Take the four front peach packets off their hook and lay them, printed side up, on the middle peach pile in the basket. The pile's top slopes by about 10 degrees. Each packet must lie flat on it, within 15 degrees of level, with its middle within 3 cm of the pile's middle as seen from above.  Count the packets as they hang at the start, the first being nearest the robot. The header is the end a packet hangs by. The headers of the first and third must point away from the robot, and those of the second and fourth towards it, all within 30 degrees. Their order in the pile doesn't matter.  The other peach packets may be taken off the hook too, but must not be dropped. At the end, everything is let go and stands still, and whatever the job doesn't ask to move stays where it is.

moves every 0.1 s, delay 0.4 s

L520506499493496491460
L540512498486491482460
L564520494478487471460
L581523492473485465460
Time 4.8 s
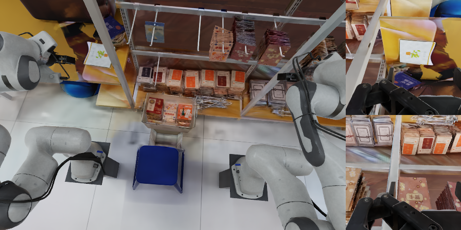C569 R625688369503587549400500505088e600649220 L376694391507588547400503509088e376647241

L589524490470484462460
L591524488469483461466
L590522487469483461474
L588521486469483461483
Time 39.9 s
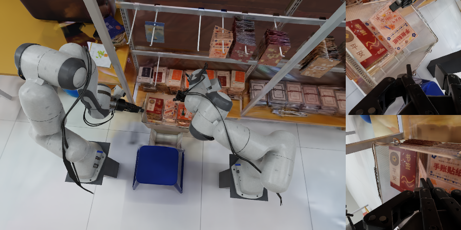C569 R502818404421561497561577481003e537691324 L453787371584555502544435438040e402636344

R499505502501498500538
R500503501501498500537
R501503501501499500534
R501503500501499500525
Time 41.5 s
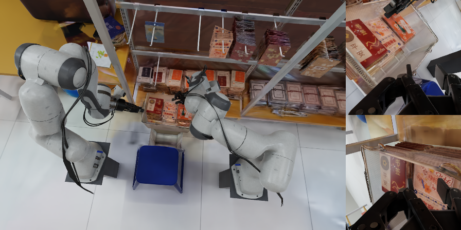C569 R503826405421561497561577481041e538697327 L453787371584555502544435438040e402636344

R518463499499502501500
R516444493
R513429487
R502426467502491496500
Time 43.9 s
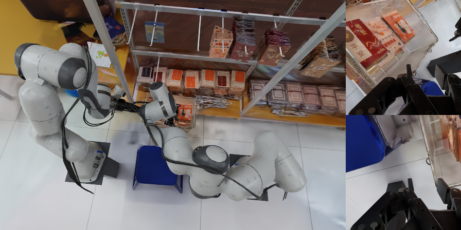C569 R505793351533592480540505591041e530681265 L453787371584555502544435438040e402636344

R514477474515462469500 L545475521514503491483
R509481481511472477500 L568462530522504485486
R505485490508483486500 L581455533526505482495
R504487502505493494500 L585452532527504481500
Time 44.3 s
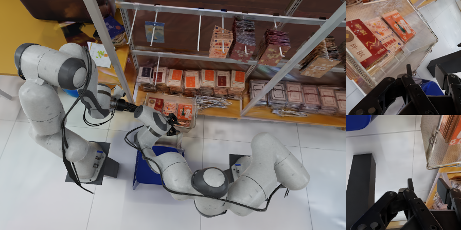C569 R511791343562578506506487599041e533689249 L453787371584554502544435438039e402636344

R504487509503498497500 L585451532528504481500
R504487510 L582449533528503482500
R502487507e499488503 L580449535528502482500
R501489502e500487502 L577447536527500483500
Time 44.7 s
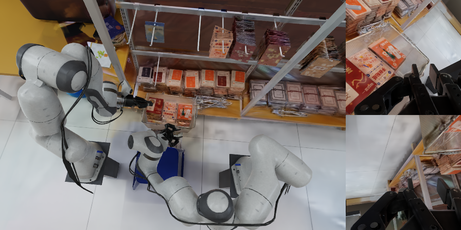C569 R513789335572562532475480595041e540697235 L471776379591541508533441426023e404635342

R500494497 L576447537526499483500
R500498494 L573446537525497483500
R500500494 L571444538525496484500
R501501495 L569444539524494484500e518517514
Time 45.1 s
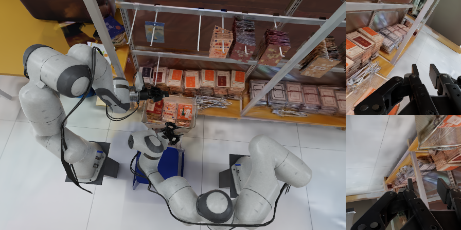C569 R514787338573559534474479594041e540698235 L496758387597520513520456412023e408636340

R501502496 L568443540523494484500e519520516
R501503498 L562450543521493485500
R500503499 L555457546519493487500
R499502501 L541476548514494490500
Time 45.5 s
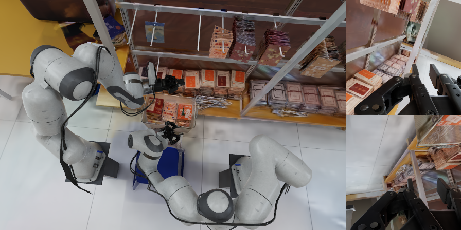C569 R513785338573560533473480594041e540696235 L518738396599499517516474405023e412637339

R499501502 L531491548511495493500
R499500502 L520506546507496497500
L513514546505497499500
L508517535504498501500
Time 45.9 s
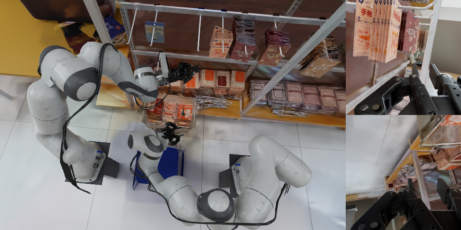C569 R514785336573560533474480595041e540695235 L536719405596481520518488402023e415640341

Re499497502 L505516524503499501500
Re499497502 L504514514
L504512508
L503511506
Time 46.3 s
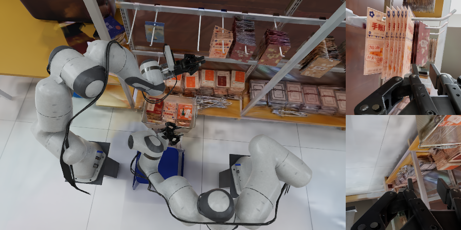C569 R514786337573560533474479594041e540695235 L541716416595476521520492402023e419645346

L502511506
L502510505
L502508504
L502505501
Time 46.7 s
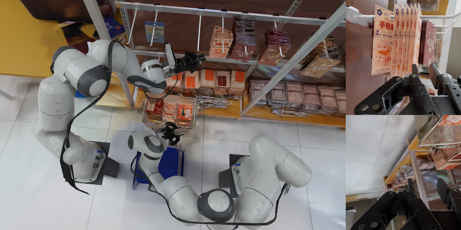C569 R514785337573560534474479594041e540695235 L542717419594476522521492403023e420647348

L502501499
L501499497
L500497497
L499497498
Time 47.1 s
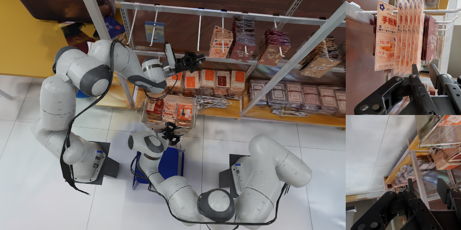C569 R514785337573560534474479594041e540694235 L542720421595477522521493402023e421649349

L498498499
L498498500
L498498500
L498498499
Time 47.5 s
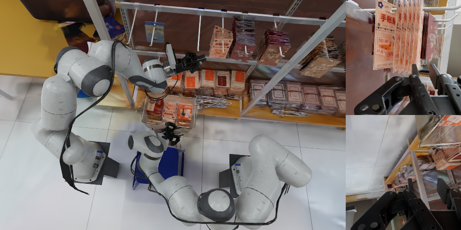C569 R514785337573560534474479594041e540694235 L543720420595477521520494402023e421649349

L498498499
L498498499
L498498499
L498499499
L498499499
L498499499
L498499499
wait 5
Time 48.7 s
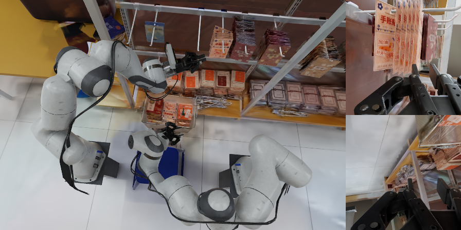C569 R514785337573560534474479594041e540694235 L543720420595476521520495402023e421649349

hold
L505498506501503500500
L510495511502506499500
L513496509502507500500
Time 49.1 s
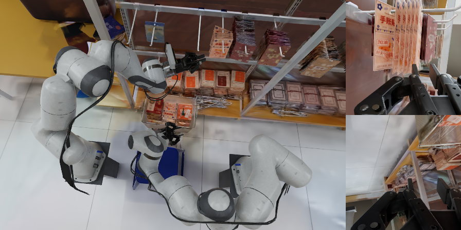C569 R514785337573560534474479594041e540694235 L543720420595476521520495402023e421649349

L515499507501506500500
L515503505499505500500
L516507504498504500500
L517507504498503500500
L517507503498503501500
L518506504498503501500
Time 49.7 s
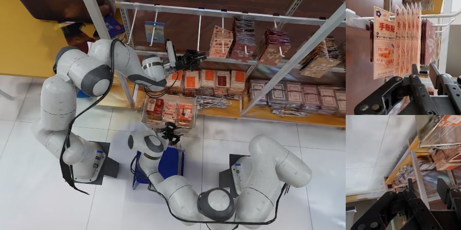C569 R514785337573560534474479594041e540694235 L544717421595475517517498401023e421649349

L518506505498503501500
L519506505498503501500
L519507506498503501500
L520507505498504502500
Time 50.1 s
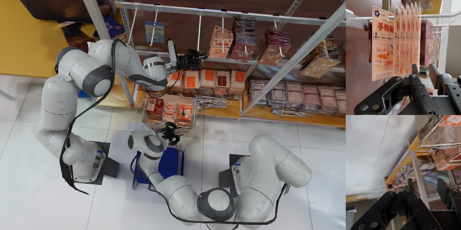C569 R514785337573560534474479594041e540694235 L545716421595475516516498401023e422650349

L520508505498504502500
L518508504499504502500
L517509504498504502500
L514510504498503502500
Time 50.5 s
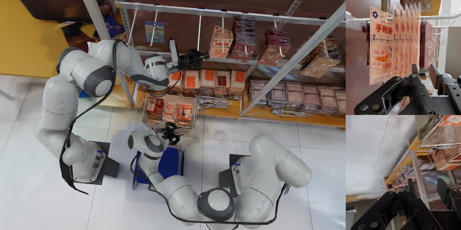C569 R514785337573560534474479594041e540694235 L547715421595474515515498401023e423651350

L513510504498503503500
L512509504498503503500
L511509504498502502500
L511508504498502502500
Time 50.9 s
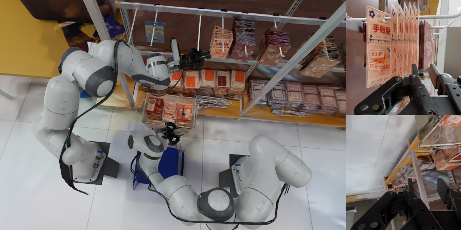C569 R514785337573560534474479594041e540694235 L550715421596474513513498401023e423652350

L510509504498502502500
L509507503
L507505503
L504502502
